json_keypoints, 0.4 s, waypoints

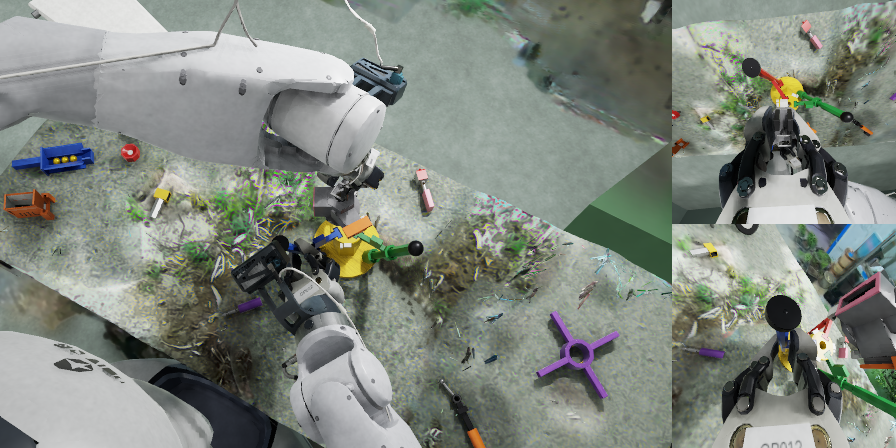R 386 -38 105, 63 63 -46, 78 -49 39, 12. L 489 -67 205, 25 -4 -97, -5 -100 3, 24. Camera 176 -213 956, 30 17 -94, 48 -88 0
{"right": {"points": [310.7, -113.5, 159.5, 373.8, -30.2, 98.3, 398.8, -46.2, 110.9]}, "left": {"points": [459.9, -62.2, 320.8, 488.4, -88.4, 205.1, 490.4, -44.7, 204.0]}}

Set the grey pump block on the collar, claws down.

{"right": {"points": [310.6, -113.5, 159.5, 378.4, -33.3, 100.7, 393.9, -43.2, 108.5]}, "left": {"points": [458.0, -77.9, 277.5, 489.4, -89.3, 161.8, 490.3, -69.4, 161.8]}}
